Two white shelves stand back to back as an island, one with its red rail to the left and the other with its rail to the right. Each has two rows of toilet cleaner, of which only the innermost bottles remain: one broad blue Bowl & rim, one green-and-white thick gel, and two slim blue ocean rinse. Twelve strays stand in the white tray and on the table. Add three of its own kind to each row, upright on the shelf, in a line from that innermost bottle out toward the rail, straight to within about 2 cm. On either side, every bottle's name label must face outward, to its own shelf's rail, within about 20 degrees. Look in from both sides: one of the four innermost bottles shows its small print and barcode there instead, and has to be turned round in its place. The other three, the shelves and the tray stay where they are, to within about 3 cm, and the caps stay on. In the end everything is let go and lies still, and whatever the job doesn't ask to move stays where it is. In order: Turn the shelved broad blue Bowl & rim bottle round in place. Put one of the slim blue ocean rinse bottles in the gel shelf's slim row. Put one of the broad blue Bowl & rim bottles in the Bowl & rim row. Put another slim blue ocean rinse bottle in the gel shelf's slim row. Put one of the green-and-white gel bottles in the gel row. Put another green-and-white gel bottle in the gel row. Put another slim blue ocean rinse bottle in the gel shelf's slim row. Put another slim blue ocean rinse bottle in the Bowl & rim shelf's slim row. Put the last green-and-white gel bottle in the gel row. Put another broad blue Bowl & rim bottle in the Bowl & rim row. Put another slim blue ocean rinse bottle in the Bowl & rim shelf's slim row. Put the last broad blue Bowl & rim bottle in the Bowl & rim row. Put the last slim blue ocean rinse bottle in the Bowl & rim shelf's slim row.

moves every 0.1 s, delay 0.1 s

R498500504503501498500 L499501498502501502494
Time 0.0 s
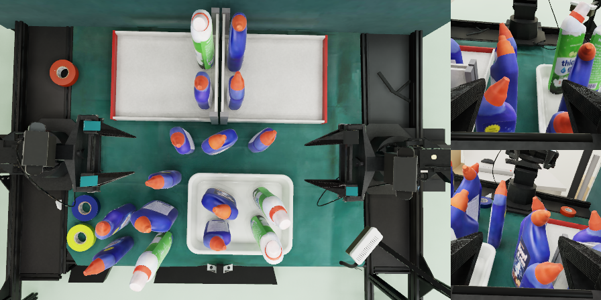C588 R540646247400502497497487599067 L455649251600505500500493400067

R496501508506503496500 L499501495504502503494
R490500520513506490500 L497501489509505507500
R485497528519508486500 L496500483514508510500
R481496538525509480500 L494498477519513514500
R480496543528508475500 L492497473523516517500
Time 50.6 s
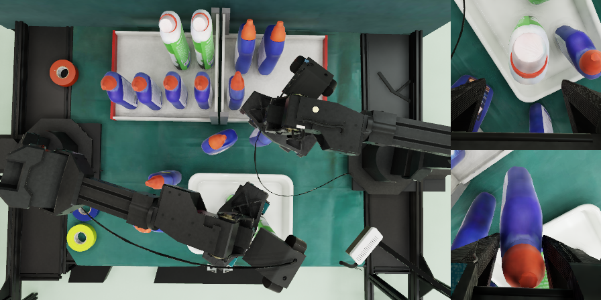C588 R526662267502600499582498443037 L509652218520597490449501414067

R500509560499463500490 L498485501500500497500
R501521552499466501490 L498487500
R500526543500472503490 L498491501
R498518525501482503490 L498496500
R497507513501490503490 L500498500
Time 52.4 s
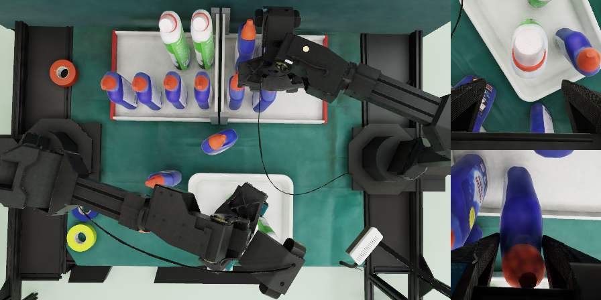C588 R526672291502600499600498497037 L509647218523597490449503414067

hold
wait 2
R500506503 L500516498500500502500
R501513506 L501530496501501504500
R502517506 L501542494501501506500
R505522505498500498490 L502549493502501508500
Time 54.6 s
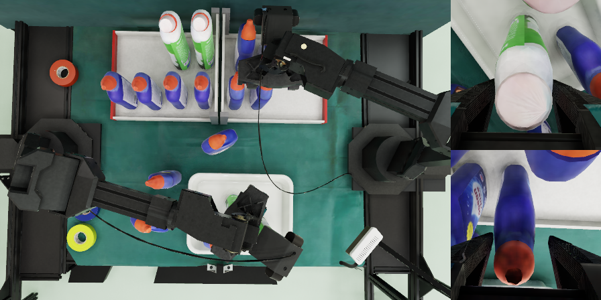C588 R527676293502600499600498498049 L510667215513599492448500415046

R498465500 L497431503497500490490
R499450499 L479440514499501495490
R499440497 L465452525500501500490
R499443479501498500518 L449459541500503500490
R499450462501497499518 L438463555500504498490
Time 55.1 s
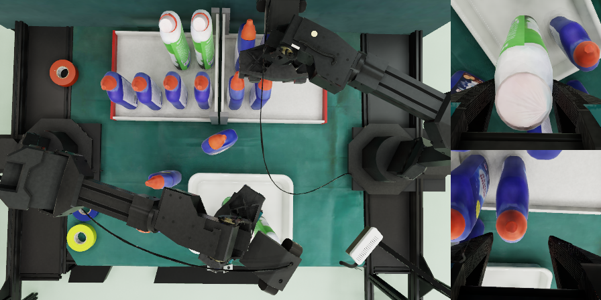C588 R527660293503600499600497497053 L504652218514599490445499416046

R498462438501494498510 L436471563501505496490
R497470423501492498500 L438480564501506495490
R498479416502491499500 L437489558501508496490
R499484415502490499500 L435494553501509496490
R500488416501490500500 L429495546500510497490
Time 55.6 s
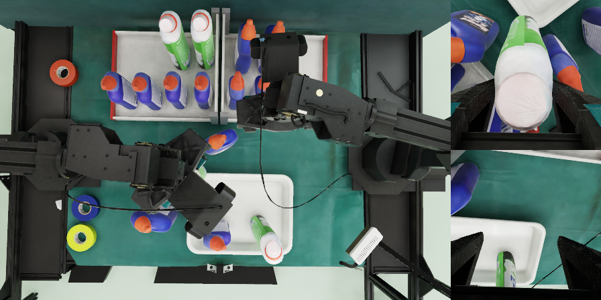C588 R526648265508600501600492506066 L477647244513599490436500423046

R501490416500490501500 L426497540499510498490
R501490416500491503500 L423497535499511500490
R502491415499491504500 L421499532498512501490
R502494416499491505500 L420500532498514502490
R503497417498492504500 L421500532497515503490
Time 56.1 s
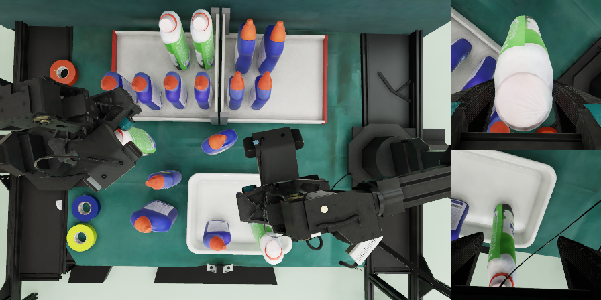C588 R526645229506600502598494519066 L444646261510598486421500439046

R504499428498493503500 L434499544497517503490
R504500439498494503500 L446497554496519503490
R503501458499496502500 L464499567498520502490
R502500471499497501500 L476500576499521501490
R501499485 L500501579501520500490
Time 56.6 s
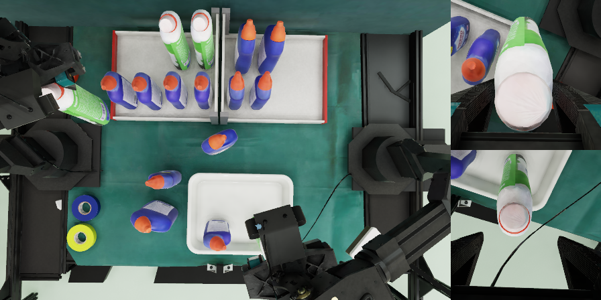C588 R528645202502600501596497528066 L420646284503598480405497468046

R501499492 L516502579502519500490
R501499496 L539507568502516500490
R500499496 L554510559501513499490
R500499497 L564515545501511498490
R500499497 L570517534500510497490
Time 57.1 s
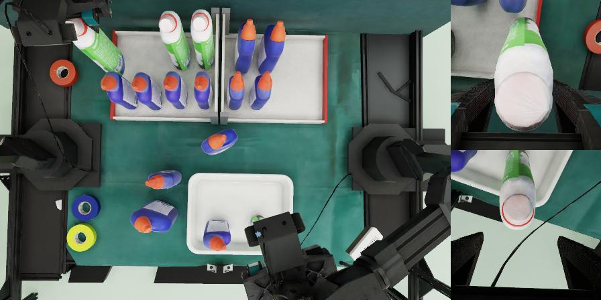C588 R528645200502600501596498528066 L435652316499598481400497494046

R500499497 L556515520500507497490
R501499498 L540511511500505497490
R501499498 L521505504499502498490
L510503501
L504499500
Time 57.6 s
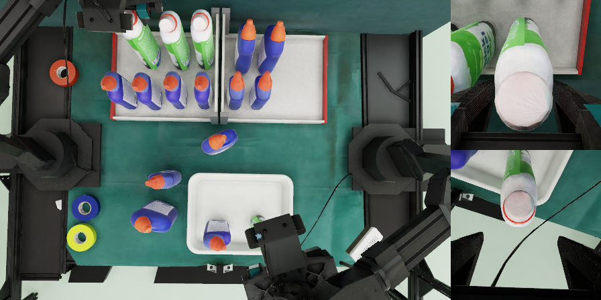C588 R528645200502600500596498529066 L451659321499598480400499502046

L502496499
L501496498
L501496498
L500496498
L500496498
L500496499
L500497499
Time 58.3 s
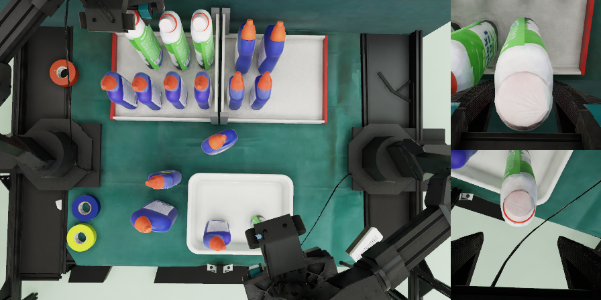C588 R528645199502600500596498529066 L452659321500598480400500501046

L500497500
L500497500
L500497500
L500497500
L501497501
L501497501
hold
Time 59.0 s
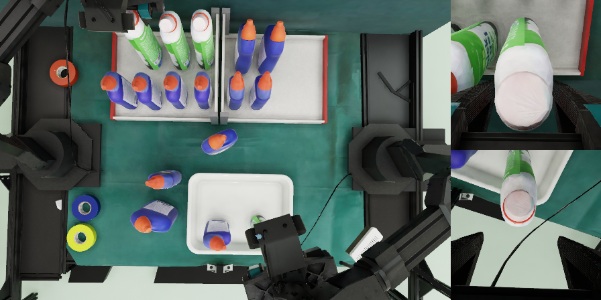C588 R528645199502600500596498529066 L452659321500598480400500501045

hold
hold
R500512501 L500507501
R500524501 L500514503500500501490
R501540502501499500500 L500518502
R502548503500498500500 L498521501
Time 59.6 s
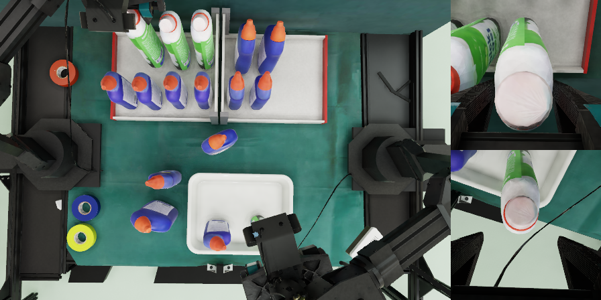C588 R527653199502600501596498528066 L452660322501598481400501501045

R503544502 L498519500
R502536502 L497516500498500502490
R503520503500499500460 L497512500498501502514
R503510503500499500460 L497510500498501502513
R502503502500499500460 L497508500498500502511
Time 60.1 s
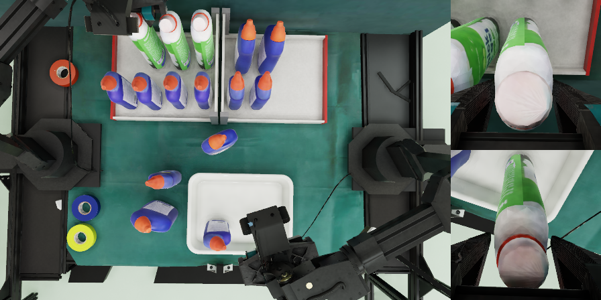C588 R527666199502600501596498529046 L452663322501598481400501501056

R502502503500499500460 L498508500
R502502502500499499460 L498503502499500501500
R502503502501499499460 L499499502
R502502502 L499488505501500499500
R501501502 L500478507503500497500
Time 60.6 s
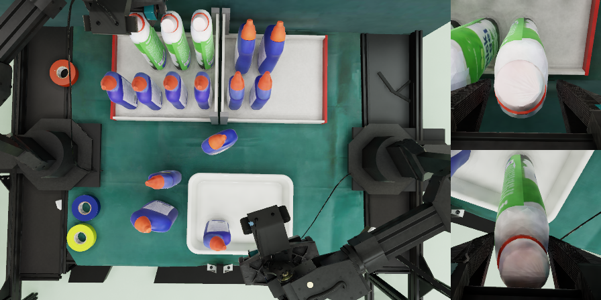C588 R527666199502600500595498530045 L452660322501598481400501501057

R501500502 L499467509505500496500
R501499501500500500490 L499457510506500494500
R497481499498500505490 L495453503508501495510
R492464497495500509490 L492454495509501498510
R493458498496499508490 L490464474509503502506
